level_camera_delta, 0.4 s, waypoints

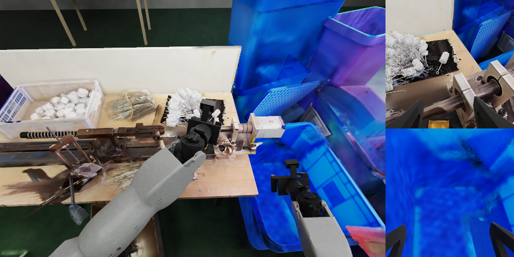R 381 734 353, 9 62 78, 99 -16 1, 89. L 59 510 449, 30 45 84, 94 -1 -33, 54. Base. Camera 723, 0 77 64, 100 0 0

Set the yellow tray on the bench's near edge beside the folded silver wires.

R500500500500500500500 L480503461502495498507 B500500500
